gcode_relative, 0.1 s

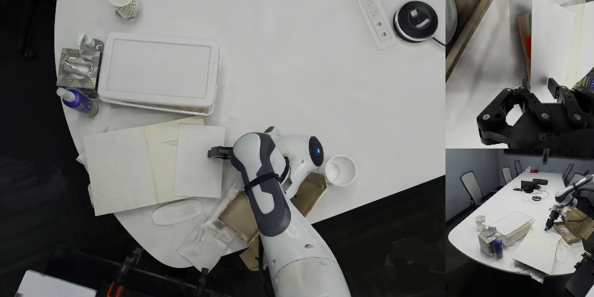R 550 -51 44, -13 64 -75, -14 74 66, 45. Camera 464 -94 1011, 11 3 -99, 26 -96 0

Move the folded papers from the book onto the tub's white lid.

G91 G1 X0.0 Y0.0 Z0.0 A0.0 B0.0 C0.0 S45.3
